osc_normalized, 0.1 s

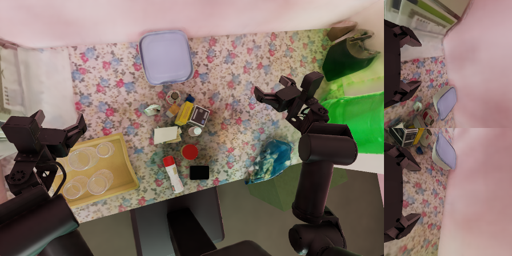R 449 -304 156, 77 20 -60, 23 -97 -4, 105. L 432 337 160, 77 -21 -61, -24 -97 3, 90. Camera 327 145 782, 1 -24 -97, -18 -96 24

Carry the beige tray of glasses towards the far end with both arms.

[-0.030, 0.092, 0.007, 0.005, 0.019, 0.009, -0.63, -0.083, 0.032, -0.007, -0.002, 0.041, 0.024, -0.24]
